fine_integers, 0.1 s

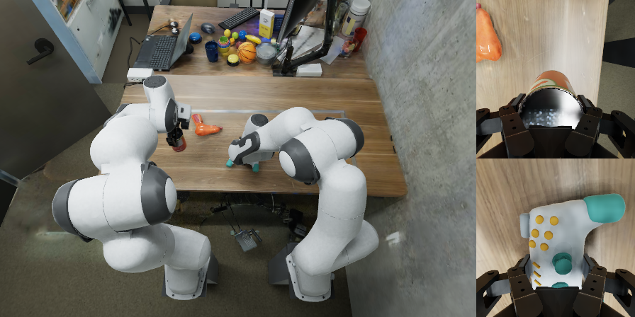R 471 16 24, 3 15 -99, -99 17 0, 59. L 453 308 228, 0 0 -100, -100 2 0, 63. Camera -125 44 1156, 46 0 -89, 1 -100 1
47065,1614,2427,-19484,23099,1491,5921,45317,30788,22750,-21995,22386,2,6259

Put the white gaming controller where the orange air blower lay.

47006,1427,2626,-19446,23136,1477,1916,45317,30813,22763,-21996,22385,6,2253
